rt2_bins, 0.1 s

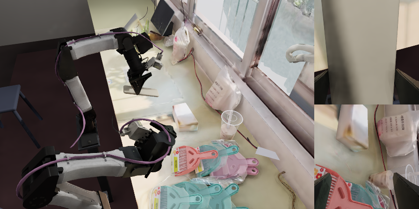R 294 -62 205, 33 91 -25, 59 0 80, 72. L 263 231 205, 29 -26 -92, -14 -96 23, 72. Camera 107 -616 903, 20 70 -68, 96 -29 -1

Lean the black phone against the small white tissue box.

0 129 134 125 129 122 138 63 128 118 125 124 130 114 164
